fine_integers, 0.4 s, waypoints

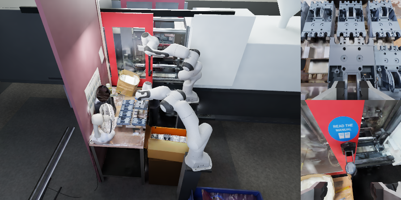R 456 -545 539, -7 -50 -87, -99 14 0, 62. L 490 -127 154, 23 0 -97, 0 -100 0, 20. Camera 306 1344 1460, 5 -76 -64, -100 -7 0
45567,-54499,53894,17721,-20442,4780,6153,49028,-12685,15380,31175,-11,3560,1980

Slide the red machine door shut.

45080,-56232,50706,17759,-20416,4788,5625,48890,-12661,14796,31025,47,3585,1288
